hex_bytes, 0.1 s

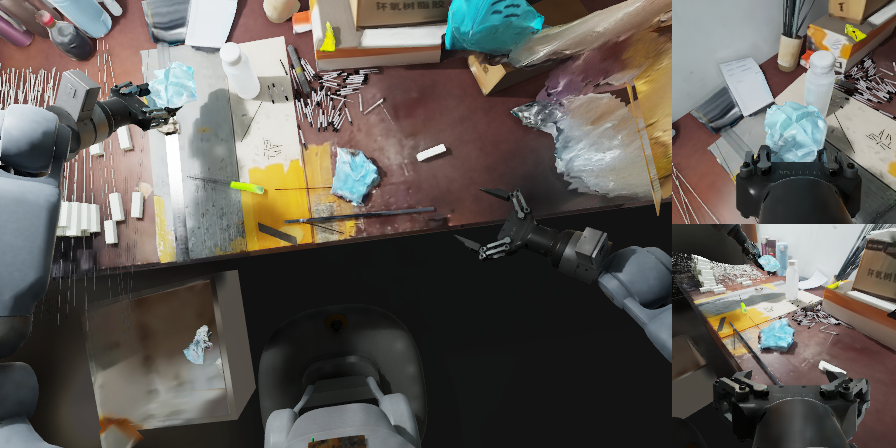R 262 793 101, -72 56 42, 50 0 86, 103. L -332 804 336, 36 77 53, 78 7 -62, 55. Camera 1646, 1 100 10, 100 -1 0

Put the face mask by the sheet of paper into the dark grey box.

8008008008008008000007118B071E78C7A5876863
